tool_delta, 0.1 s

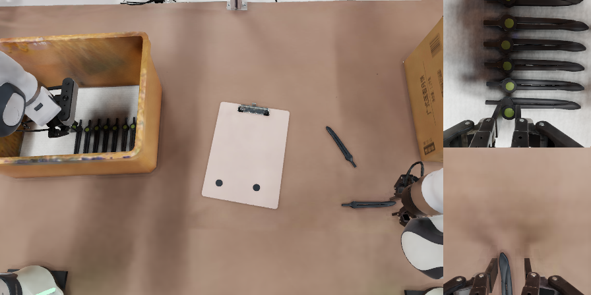R 423 824 111, 7 100 1, -2 1 -100, 38. L -502 804 358, 2 100 0, 4 0 -100, 20. Camera 853, -5 94 33, 100 6 0

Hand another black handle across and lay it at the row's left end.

R466492508499492498501 L500494517499498502480
